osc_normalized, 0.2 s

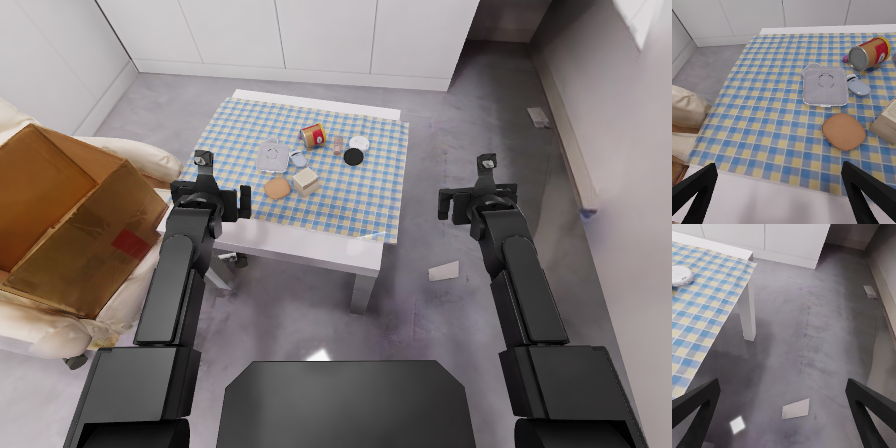R 605 -263 120, 84 -8 -54, 0 -99 14, 99. L 608 269 130, 84 8 -53, 1 -99 -13, 99. Base. Camera 220 25 647, 50 0 -87, 0 -100 0

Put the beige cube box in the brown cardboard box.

[0.000, 0.000, 0.000, 0.000, 0.000, 0.000, -1.00, 0.000, 0.000, 0.000, 0.000, 0.000, 0.000, -0.98, 0.050, 0.035, -0.016]
